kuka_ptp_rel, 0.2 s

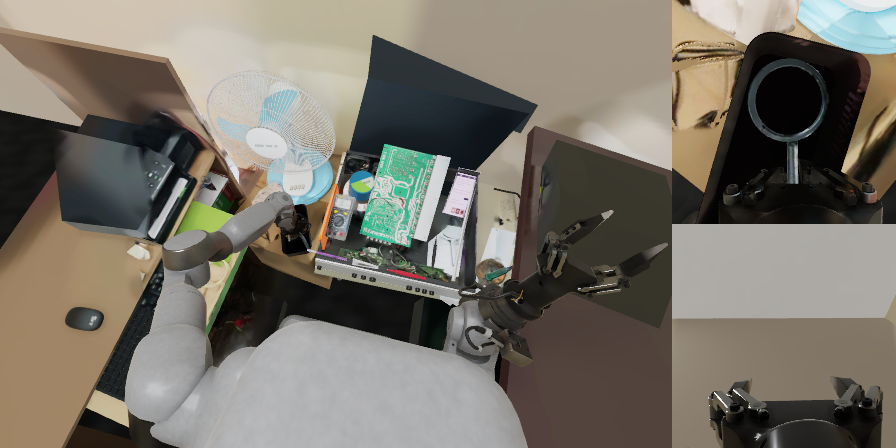R joints -76 81 37 139 8 27 23, 333 -345 620, 43 -33 84, -18 -94 -28, 88. L joints 17 -63 48 -44 -140 26 -41, 501 221 -227, 6 -15 -99, 63 -76 16, 12. Camera 100 -7 1028, 36 8 -93, 23 -97 0

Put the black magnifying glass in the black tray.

L: PTP_REL {A1 -0.03, A2 -0.01, A3 0.02, A4 0.06, A5 -0.04, A6 0.06, A7 0.00}
L: GRIP(24.4)
